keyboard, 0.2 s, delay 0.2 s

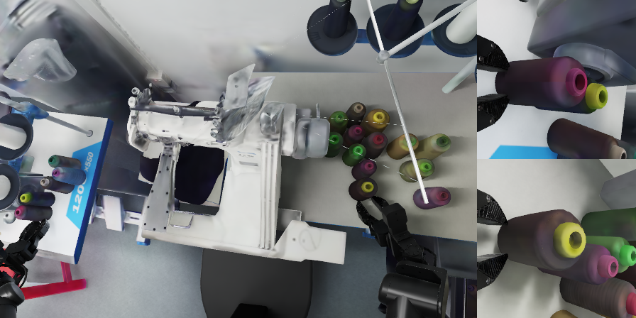R 232 1025 54, -24 74 63, 93 -1 36, 36. L -949 1029 -11, -12 67 74, 99 1 15, 28. Camera 1051, -17 97 20, 98 17 0

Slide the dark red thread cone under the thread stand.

R> a10 w25 k1 e5 x1 L> d6 f1 w22 i1 q1 x1
